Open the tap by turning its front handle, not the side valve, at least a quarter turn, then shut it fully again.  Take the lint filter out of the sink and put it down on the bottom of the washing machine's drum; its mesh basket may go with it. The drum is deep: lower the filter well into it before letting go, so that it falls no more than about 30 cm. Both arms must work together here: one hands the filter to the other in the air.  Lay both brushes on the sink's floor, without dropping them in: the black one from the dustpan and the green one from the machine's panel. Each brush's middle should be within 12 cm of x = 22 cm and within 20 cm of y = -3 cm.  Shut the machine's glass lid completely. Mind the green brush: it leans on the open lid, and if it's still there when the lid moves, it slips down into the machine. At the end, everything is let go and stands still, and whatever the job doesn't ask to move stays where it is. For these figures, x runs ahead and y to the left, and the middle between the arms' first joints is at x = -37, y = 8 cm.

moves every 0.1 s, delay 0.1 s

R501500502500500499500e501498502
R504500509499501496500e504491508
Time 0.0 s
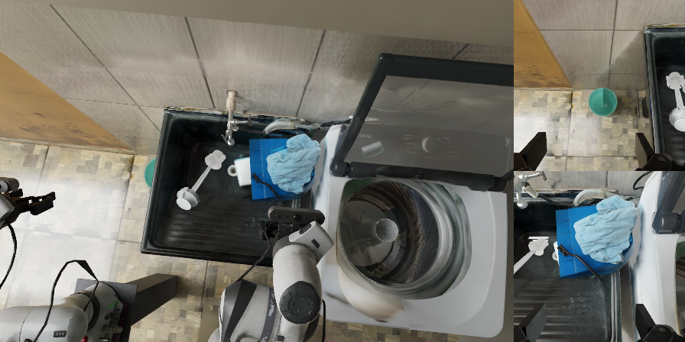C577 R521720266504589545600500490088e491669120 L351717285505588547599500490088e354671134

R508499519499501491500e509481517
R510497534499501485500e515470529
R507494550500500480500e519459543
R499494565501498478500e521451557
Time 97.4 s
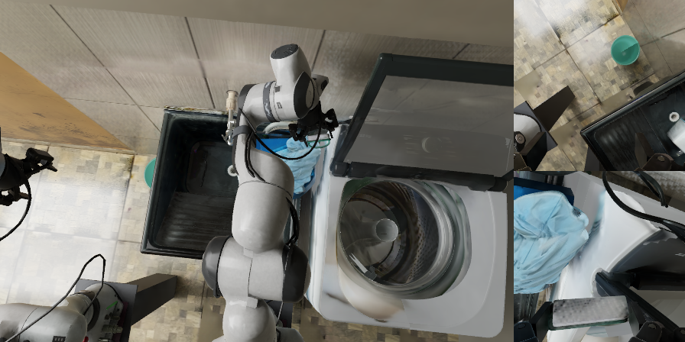C577 R550744330539585465592468524077e499666238 L363702288500600500562499579087e351647170

R501502500
R501502500
hold
hold
hold
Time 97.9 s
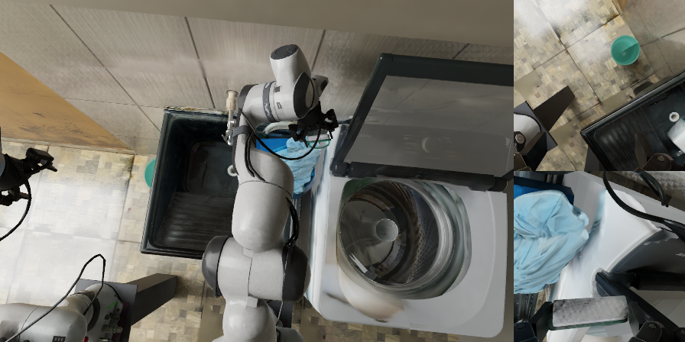C577 R550744330539585465592468524077e499666238 L363702288500600500562499579087e351647170

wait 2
R487501495500497502490
R473502489499494504490
R460503483499491506490
R463500484500492505490
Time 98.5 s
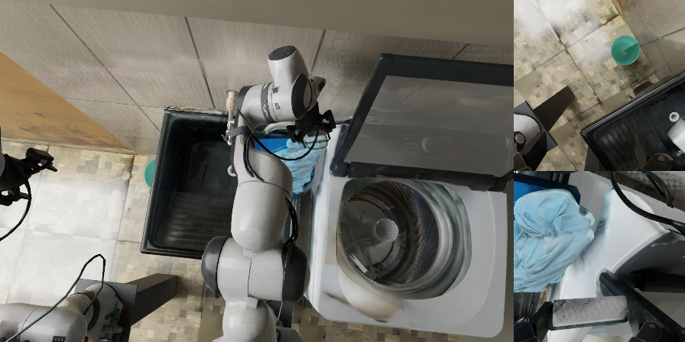C577 R546746328538585464591471528077e498665237 L363702288500600500562499579087e351647170

R461499482501491506490
R461499479501491507490
R458500477501490508490
R466500480502492506490
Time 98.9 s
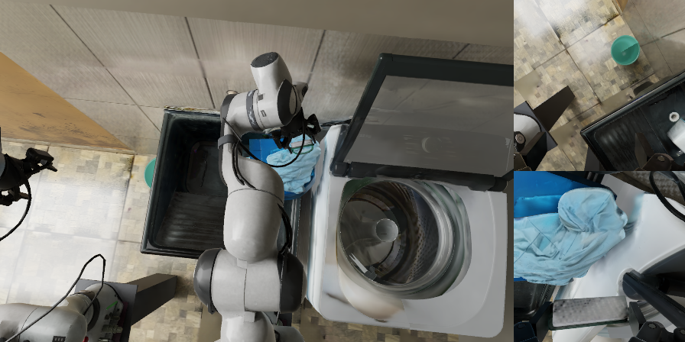C577 R534746324537587466590476536077e496661232 L363702288500600500562499579087e351647170

R464501480502491507490
R461502479502491507490
R457503477501490508490
R464502480502492507490
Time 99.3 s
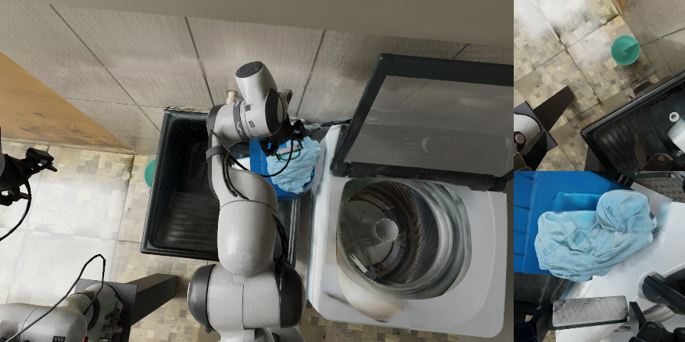C577 R524747319535588468587481545077e495656225 L363702288500600500562499579087e351647170

R462502480502492508490
R460502479502492509490
R456503477501491510490
R463502481502494509490
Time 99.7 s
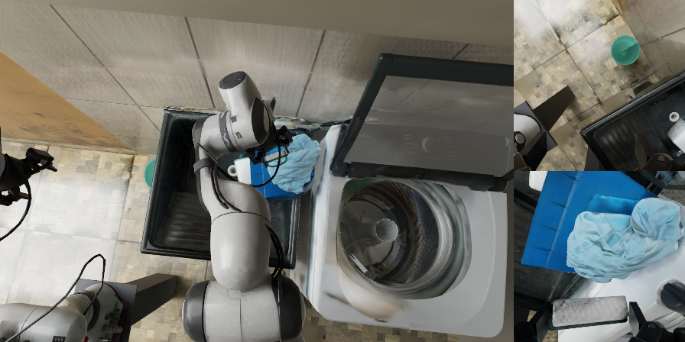C577 R515747315534589470584485552077e494653220 L363702288500600500562499579087e351647170

R461502481502493509490
R459503480501493510490
R454504478501492511490
R462503482501494509490
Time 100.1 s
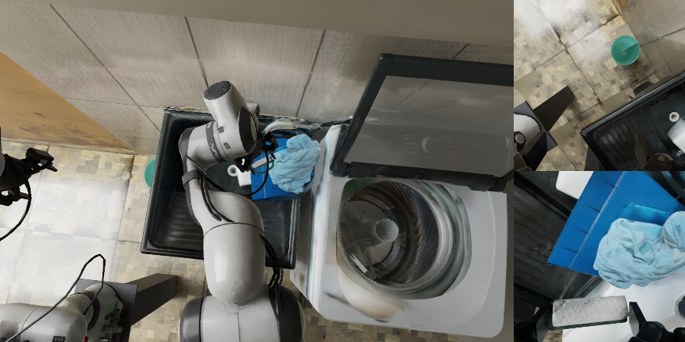C577 R502749309531591472580491560077e493650215 L363702288500600500562499579087e351647170

R461503482502493509490
R459504481501493510490
R454505479501492511490
R462504483501494510490
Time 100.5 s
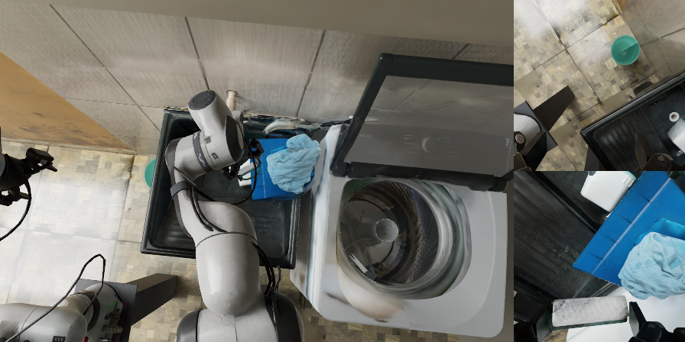C577 R491750305528592474575496566077e493649211 L363702288500600500562499579087e351647170

R462509485501494509490
R461515487501494510490
R457520487501493510490
R466517490501495509490
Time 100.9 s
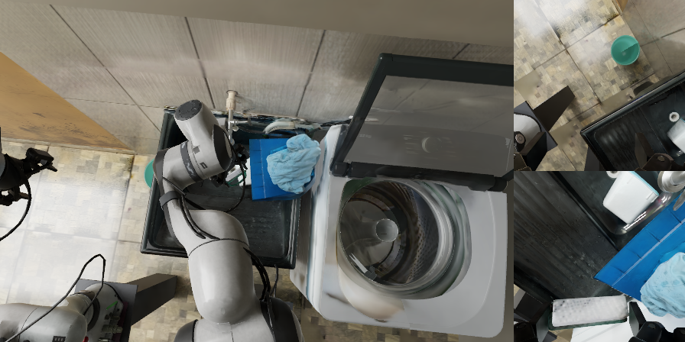C577 R481754301525594475569501572077e492648209 L363702288500600500562499579087e351647170

R469522493501495508490
R471528498501496508490
R469535500500496508490
R474530501500497507490
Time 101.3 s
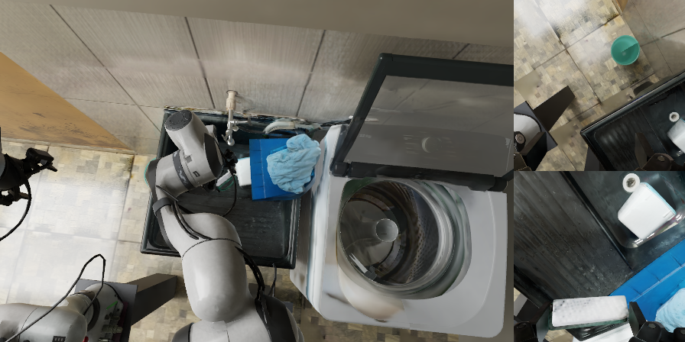C577 R473761299522595477564503577077e490648210 L363702288500600500562499579087e351647170

R476534505500498506490
R478538508500499506490
R477543510500499507490
R481535509500499506490
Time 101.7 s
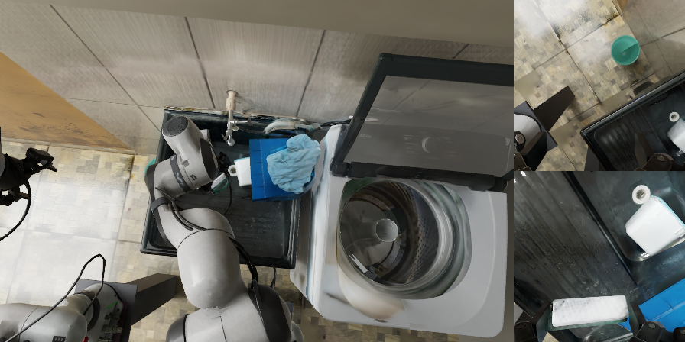C577 R467771300520595478561506579077e488651214 L363702288500600500562499579087e351647170

R481537510500499505490
R480538511500499505490
R477542513500499506490
R480534512500500505490
